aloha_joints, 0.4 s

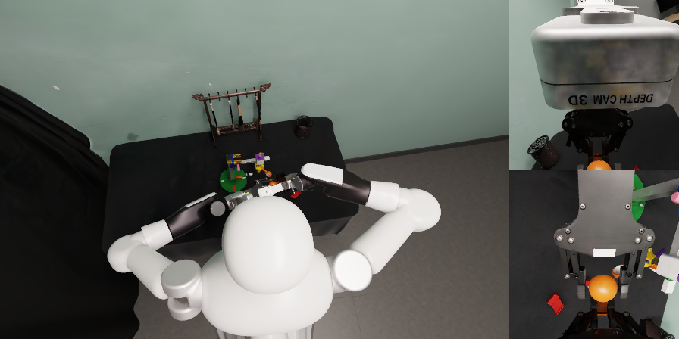R joints 98 56 -99 -124 19 46 47, 395 -103 208, 36 30 -89, 86 25 43, 12. L joints -51 47 83 -109 -28 -4 -3, 385 -71 208, 35 -92 -17, -86 -25 -44, 38. Camera -40 21 1267, 43 -2 -90, -10 -99 -2
[-0.887, 0.825, 1.455, -1.904, -0.494, -0.077, -0.055, 0.55, 1.717, 0.983, -1.734, -2.164, 0.332, 0.795, 0.823, 0.17]

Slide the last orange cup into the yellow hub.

[-0.884, 0.819, 1.455, -1.903, -0.492, -0.074, -0.044, 0.00, 1.713, 0.986, -1.732, -2.164, 0.335, 0.794, 0.817, 0.36]
